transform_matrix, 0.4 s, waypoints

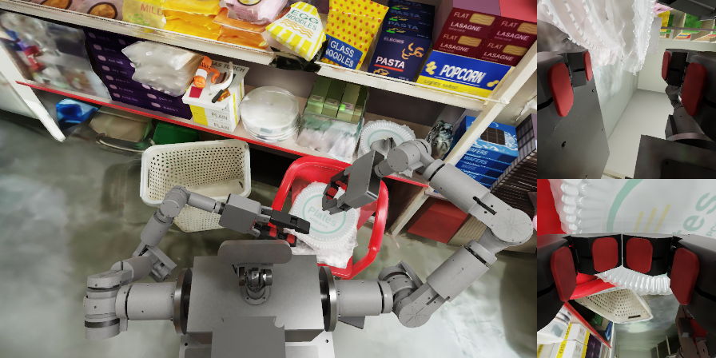R 400 -263 528, 15 40 -90, -94 33 -1, 1. L 258 -153 530, -23 -94 -25, -5 -25 97, 106. Camera -191 -7 1616, 53 -3 -84, -2 -100 2
right matrix: -0.297 -0.943 0.152 0.400 -0.854 0.333 0.399 -0.263 -0.427 -0.012 -0.904 0.528; gripper: 0.001
left matrix: 0.971 -0.047 -0.235 0.258 -0.239 -0.248 -0.939 -0.153 -0.014 0.968 -0.252 0.530; gripper: 0.106

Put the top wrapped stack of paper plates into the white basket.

right matrix: -0.302 -0.942 0.148 0.354 -0.855 0.336 0.396 -0.247 -0.422 -0.007 -0.906 0.528; gripper: 0.000
left matrix: 0.971 -0.048 -0.235 0.258 -0.239 -0.247 -0.939 -0.152 -0.013 0.968 -0.251 0.530
